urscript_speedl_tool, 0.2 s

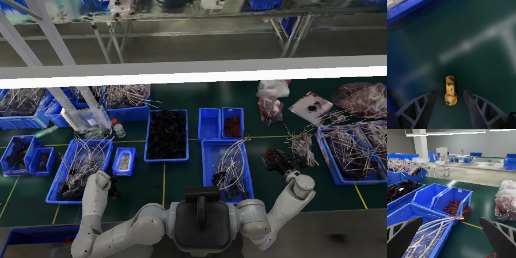R 415 1046 534, -41 28 87, 90 -1 43, 82. L -498 1288 383, 2 100 4, 89 0 -46, 38. Camera 1321, -1 83 56, 100 1 0

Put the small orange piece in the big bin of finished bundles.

speedl(in_tool([0.000, 0.000, 0.000, 0.00, 0.00, 0.00]), a=5) # right
rq_move(0) # right
speedl(in_tool([-0.007, -0.003, 0.018, -0.02, -0.12, 0.00]), a=5) # left
rq_move(141) # left
